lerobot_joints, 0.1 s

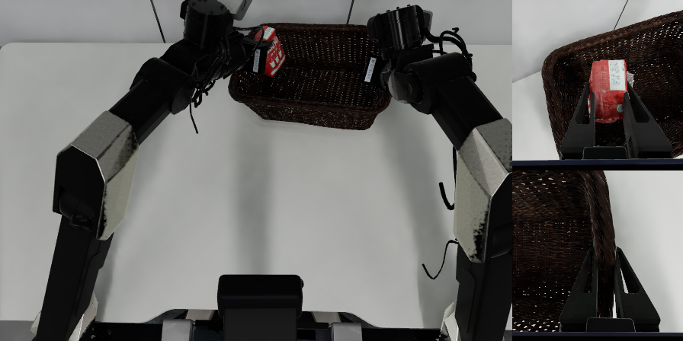R joints 19 122 -112 44 -19 27, 475 -227 146, 62 -14 -77, -24 -97 -2, 16. L joints -29 135 -123 16 -10 -9, 522 3 169, 66 -57 -48, -54 -81 22, 24. Camera 1 -8 817, 39 2 -92, 2 -100 -2
{"right_j1.pos": 19.0, "right_j2.pos": 121.7, "right_j3.pos": -111.8, "right_j4.pos": 44.2, "right_j5.pos": -19.3, "right_j6.pos": 27.2, "right_grip.pos": 16, "left_j1.pos": -29.4, "left_j2.pos": 134.9, "left_j3.pos": -123.0, "left_j4.pos": 16.3, "left_j5.pos": -10.1, "left_j6.pos": -9.4, "left_grip.pos": 25}

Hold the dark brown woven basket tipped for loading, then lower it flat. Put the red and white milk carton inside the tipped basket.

{"right_j1.pos": 19.0, "right_j2.pos": 121.7, "right_j3.pos": -111.8, "right_j4.pos": 44.2, "right_j5.pos": -19.3, "right_j6.pos": 27.2, "right_grip.pos": 0, "left_j1.pos": -30.9, "left_j2.pos": 137.6, "left_j3.pos": -118.0, "left_j4.pos": 9.3, "left_j5.pos": -9.4, "left_j6.pos": -10.2, "left_grip.pos": 13}
